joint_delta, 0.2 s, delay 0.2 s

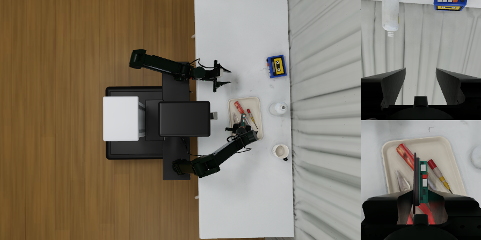R joints 24 109 66 -20 -20 125, 358 -12 80, 21 53 -82, 98 -13 16, 22. L joints -14 23 3 13 -10 -5, 265 230 210, 99 -5 -12, 4 100 -8, 52. Camera -3 -40 2009, 1 2 -100, 100 1 1

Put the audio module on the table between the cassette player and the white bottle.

R485480459617470609485 L391776604599407358499
